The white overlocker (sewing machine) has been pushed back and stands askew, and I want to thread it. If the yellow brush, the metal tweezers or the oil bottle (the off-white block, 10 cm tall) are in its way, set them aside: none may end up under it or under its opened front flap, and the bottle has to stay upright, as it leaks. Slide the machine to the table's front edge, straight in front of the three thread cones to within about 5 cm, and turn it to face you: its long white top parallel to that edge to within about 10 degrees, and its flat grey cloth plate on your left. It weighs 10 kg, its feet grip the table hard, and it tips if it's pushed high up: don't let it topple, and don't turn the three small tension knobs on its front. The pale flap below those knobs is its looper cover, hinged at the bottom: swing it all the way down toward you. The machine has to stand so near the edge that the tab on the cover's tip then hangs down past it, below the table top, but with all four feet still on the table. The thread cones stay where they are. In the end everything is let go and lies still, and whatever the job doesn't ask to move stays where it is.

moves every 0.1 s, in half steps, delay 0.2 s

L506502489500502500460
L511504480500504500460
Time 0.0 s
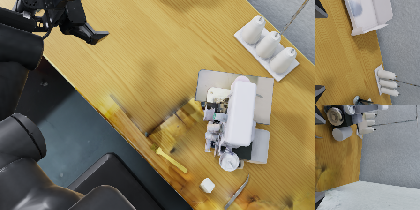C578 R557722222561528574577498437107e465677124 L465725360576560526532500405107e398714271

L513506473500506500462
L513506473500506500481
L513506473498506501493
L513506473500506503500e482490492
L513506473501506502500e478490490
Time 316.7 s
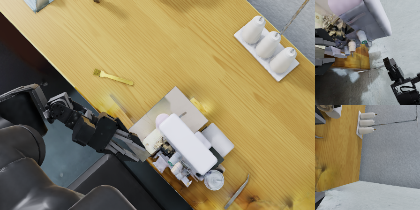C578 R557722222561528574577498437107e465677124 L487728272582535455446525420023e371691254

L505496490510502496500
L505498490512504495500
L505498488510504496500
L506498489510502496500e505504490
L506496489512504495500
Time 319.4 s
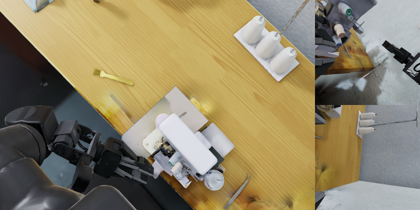C578 R557722222561528574577498437107e465677124 L491736259588529462453561437023e374694249

L489516494506500495500
L490516495506498495500
L489520491511498488500
L486526491511500488500e502504506
L489524494511500488500e502506511
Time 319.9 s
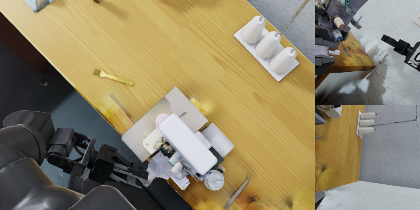C578 R557722222561528574577498437107e465677124 L488740256591524465459571442023e375694247

L492514494506502492500
L493516495506500492500
L493522495511500488500
L493528495511500488500
L495526497512500487500e506510510
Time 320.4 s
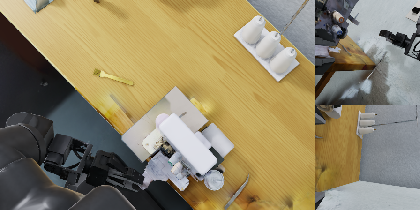C578 R557722222561528574577498437107e465677124 L486745254593517467467579449023e376696247

L496514498506500492500e498502515
L496518498506500495500
L497524497509500489500
L497528497512500487500
L499526498512500487500
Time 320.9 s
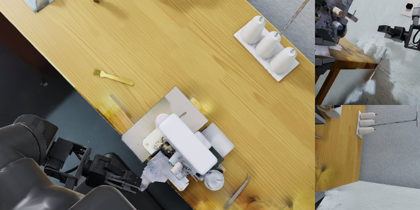C578 R557722222561528574577498437107e465677124 L484751253594511468475586456023e378698248

L499514498506500492500e500504518
L502516499506500492500e500504524
L502524499509500489500
L502528499509500489500
L501524502509500489500
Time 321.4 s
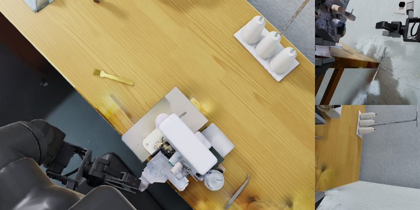C578 R557722222561528574577498437107e465677124 L484756253595505469483592464023e379700251

L501518502508502491500
L503516500506502492500
L504518502506500492500
L504518502506500492500
L503516503506500495500
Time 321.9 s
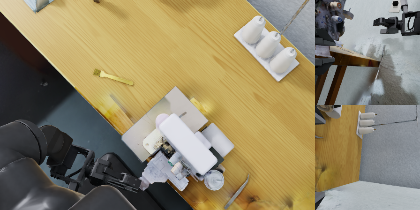C578 R557722222561528574577498437107e465677124 L484762253595498469493596472023e383704254

L503512503506500495500
L503510503505500493500e506506516
L503512500503500495500e506506516
L503512500505502496500
L502508499505502496500
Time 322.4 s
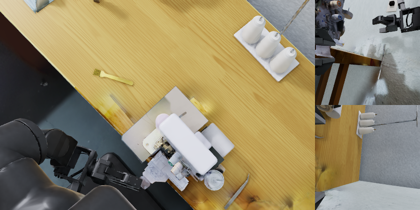C578 R557722222561528574577498437107e465677124 L485765254595494469499597477023e385706256

L503508503505500496500
L503508503505500496500
L503508503503500495500
L504508502
L504510502505500496500
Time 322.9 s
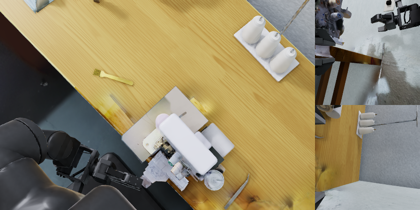C578 R557722222561528574577498437107e465677124 L486767254594492468502598481023e387708257

L504508502506500495500
L504508502
L504508502502500496500
L501506502
hold
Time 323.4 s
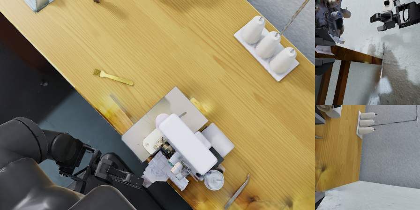C578 R557722222561528574577498437107e465677124 L486770255594489468506599484023e389709258

hold
hold
L490502504
L477502507
L471506509
L468506509
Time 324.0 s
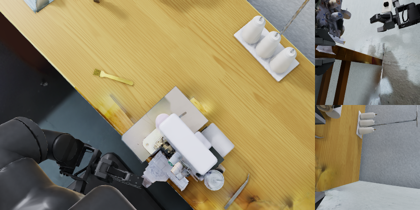C578 R557722222561528574577498437107e465677124 L486770255594488468507598484023e389710259

L477504507
L475502508500500503540
L474496512500500503540
L472492514498500501529
L472492511498500501510
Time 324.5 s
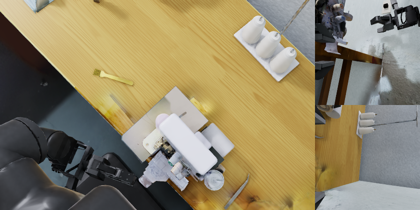C578 R557722222561528574577498437107e465677124 L479771258594489468506599484044e387708261

L478496508
L469470522495500507500
L458442537491500511500
L447432543491500514500e436432537
L449432542491500514500e441428538
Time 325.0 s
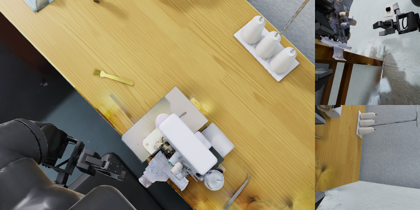C578 R557722222561528574577498437107e465677124 L473765262595491469503598481063e381702263

L448434537491502514500
L449432539491502514500
L466460522495502507500
L485490505
L497500497
